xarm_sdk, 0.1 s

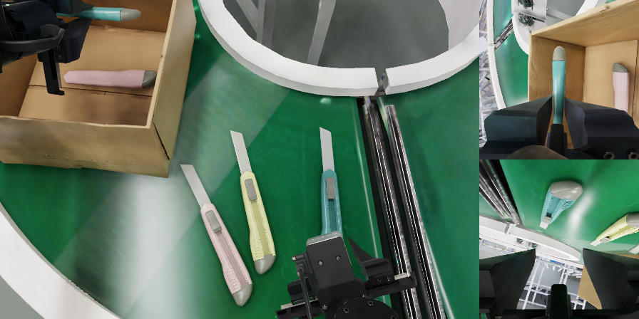R 394 -124 79, 83 15 -54, -34 90 -28, 52. L 634 240 213, 75 -21 -63, -65 -4 -76, 12. Camera 266 -15 698, 37 5 -93, 13 -99 0
right.set_servo_cartesian([393.6, -124.2, 78.7, -152.7, 52.7, -136.8])
right.set_gripper_position(528)
left.set_servo_cartesian([634.2, 240.1, 213.4, -129.4, -9.6, -97.7])
left.set_gripper_position(122)

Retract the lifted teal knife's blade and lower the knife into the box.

right.set_servo_cartesian([399.3, -136.3, 65.3, -170.9, 48.5, -159.4])
right.set_gripper_position(531)
left.set_servo_cartesian([658.4, 252.5, 168.6, -130.5, -9.8, -98.3])
left.set_gripper_position(47)
